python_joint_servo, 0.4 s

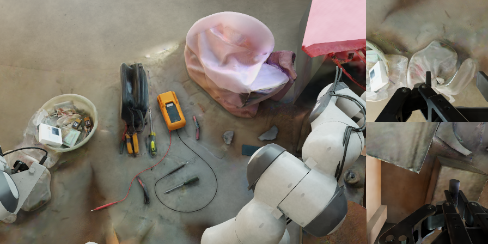R joints -6 7 -53 -123 6 127 -46, 296 -721 211, 0 0 -100, 29 96 0, 13. L joints 26 -52 -4 -153 -1 107 -32, 284 382 342, 6 8 -99, -81 59 0, 63. Camera -10 -74 1315, 39 -8 -92, -20 -98 0
right.servo_j([-0.098, 0.117, -0.919, -2.146, 0.108, 2.223, -0.811])
right.gripper.move(0.013)
left.servo_j([0.448, -0.900, -0.072, -2.667, -0.012, 1.873, -0.552])
left.gripper.move(0.063)

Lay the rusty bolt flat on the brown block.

right.servo_j([-0.107, 0.123, -0.908, -2.141, 0.112, 2.221, -0.815])
right.gripper.move(0.000)
left.gripper.move(0.062)
